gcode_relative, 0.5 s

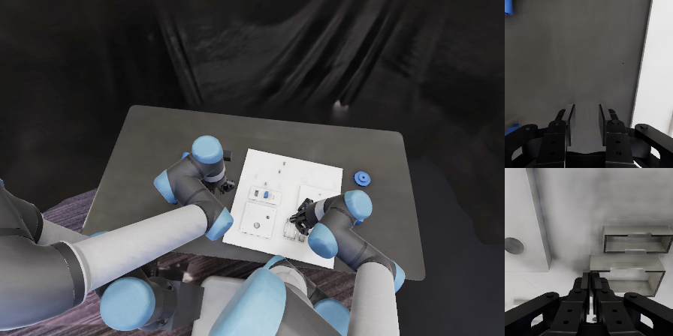R 303 -182 39, 6 43 -90, -99 14 0, 3. L 373 99 66, -1 1 -100, -4 -100 -1, 23. Camera 40 -42 951, 44 3 -90, 10 -100 2

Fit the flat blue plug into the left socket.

T1 G91 G1 X0.0 Y0.0 Z0.0 A0.0 B0.0 C0.0 S0.4
T2 G91 G1 X-36.0 Y79.6 Z-9.2 A-0.7 B-0.1 C2.5 S23.2
